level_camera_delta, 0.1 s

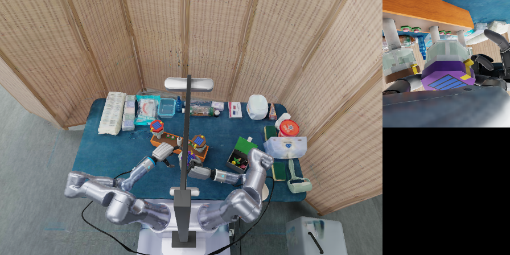R 17 1108 480, -43 36 83, -90 -19 -38, 74, tips -16 85 133, -22 149 134, -28 82 85, -45 82 78, -63 85 72. L -49 1152 505, 71 69 -11, 44 -33 83, 88, tips 0 73 140, 11 152 148, 16 84 79, 34 89 74, 51 88 66. Camera 1331, 2 85 52, 100 -3 0

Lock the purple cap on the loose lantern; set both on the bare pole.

R495468514493508498454t500499501i500499500m500500500l500500500 L461506503500499503506t500500500i500500500l500500500
